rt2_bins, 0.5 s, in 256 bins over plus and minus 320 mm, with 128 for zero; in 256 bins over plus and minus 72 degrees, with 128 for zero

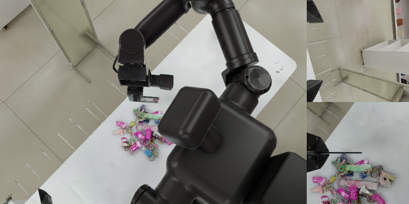R 309 -68 130, 1 0 -100, -53 85 0, 3. L 374 444 234, 74 -29 -61, -36 -93 1, 103. Camera 44 194 1316, 16 -23 -96, -81 -59 0

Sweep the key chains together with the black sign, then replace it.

0 117 80 131 133 126 95 255 128 128 128 128 128 128 0
